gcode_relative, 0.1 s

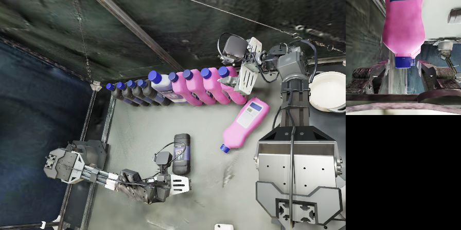R 320 -252 215, 15 92 -36, -99 16 -2, 54. L -26 -61 28, 21 7 -98, -18 98 3, 25. Camera 0 -500 823, 24 54 -81, 16 -84 -51

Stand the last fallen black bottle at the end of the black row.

T1 G91 G1 X0.3 Y0.3 Z1.9 A-0.5 B-0.3 C0.2 S54.2
T2 G91 G1 X1.4 Y0.1 Z5.8 A-0.4 B1.6 C0.1 S0.0
